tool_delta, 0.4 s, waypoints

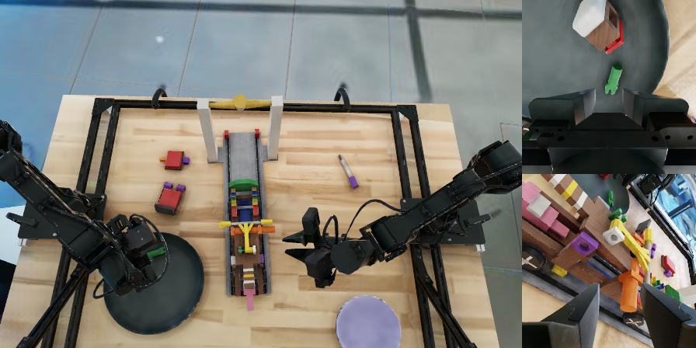R 84 901 214, -86 47 18, -22 -67 71, 28. L -268 974 207, 31 94 16, -53 4 84, 30. Camera 1037, 2 92 40, 100 -2 0

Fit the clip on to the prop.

R500500500500500500501 L506506504501492508501
